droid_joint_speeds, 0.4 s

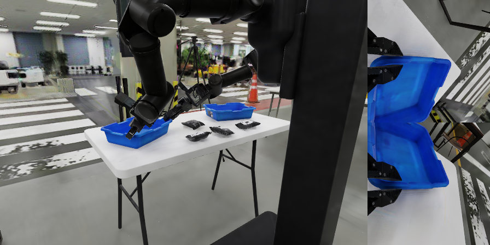R joints -54 -6 87 -60 -96 11 -17, 521 185 77, 47 61 -64, 41 -79 -46, 18. L joints 6 84 -56 -109 118 -34 7, 378 459 76, 76 4 -64, 42 -79 45, 18. Camera -535 808 403, 79 -55 -27, -57 -82 0

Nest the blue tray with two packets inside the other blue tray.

[-0.09, -0.13, -0.07, -0.31, -0.10, 0.10, -0.21, 1.00, 0.03, 0.30, 0.01, -0.28, 0.17, -0.08, -0.04, 1.00]
